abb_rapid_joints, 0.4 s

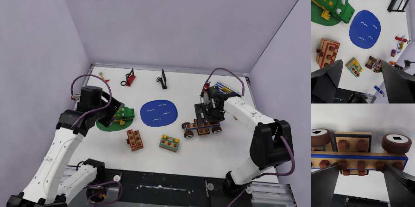R joints 16 96 68 -48 1 2, 304 -210 91, 23 6 -97, 22 -98 0, 77. L joints -11 51 58 -52 0 -68, 241 231 244, 69 -12 -72, 58 -49 65, 73. Camera -135 50 882, 56 2 -83, 7 -100 3
T_ROB_R: MoveAbsJ [16.4,96.4,68.3,-47.9,0.9,2.3], vmax, fine, tool0;
T_ROB_R: g_MoveTo 77.0;
T_ROB_L: MoveAbsJ [-11.4,51.0,57.9,-52.3,-0.5,-67.7], vmax, fine, tool0;
T_ROB_L: g_MoveTo 73.3;

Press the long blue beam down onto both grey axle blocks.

T_ROB_R: MoveAbsJ [15.9,96.6,68.1,-47.4,0.5,1.8], vmax, fine, tool0;
T_ROB_R: g_MoveTo 36.3;
T_ROB_L: g_MoveTo 73.7;
